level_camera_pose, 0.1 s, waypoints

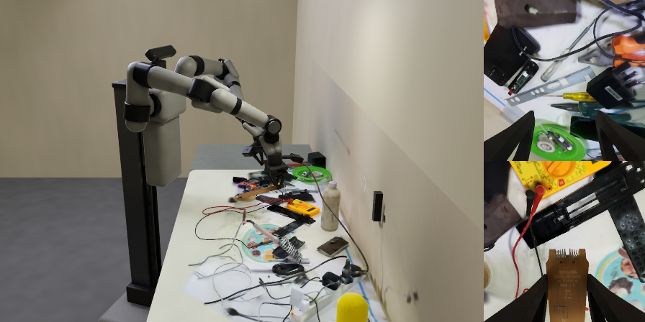R 136 693 1634, 11 99 6, 30 2 -95, 34. L 108 692 1873, 27 96 -4, -72 23 65, 55. Camera 827, 0 34 94, 100 0 0
R534673659511599506530502405034 L527673718527596496428523565055

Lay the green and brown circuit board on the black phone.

R533672666512599507536502407000 L517670705528596501434518573055
